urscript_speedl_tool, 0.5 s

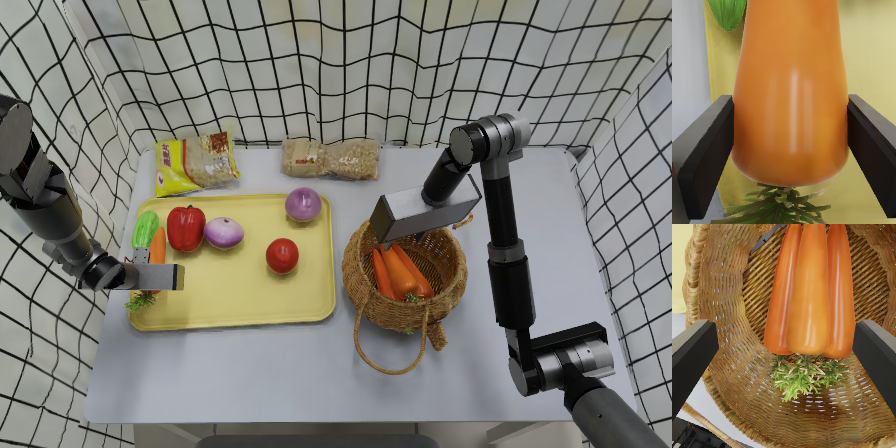R 118 790 411, -15 99 5, 93 13 35, 56. L -362 907 389, -14 92 37, 99 14 4, 39. Camera 981, 0 87 49, 100 0 0

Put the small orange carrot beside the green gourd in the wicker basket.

speedl(in_tool([0.000, 0.000, 0.000, 0.00, 0.00, 0.00]), a=5) # right
rq_move(79) # right
speedl(in_tool([0.026, 0.000, -0.045, 0.00, 0.06, -0.02]), a=5) # left
rq_move(187) # left
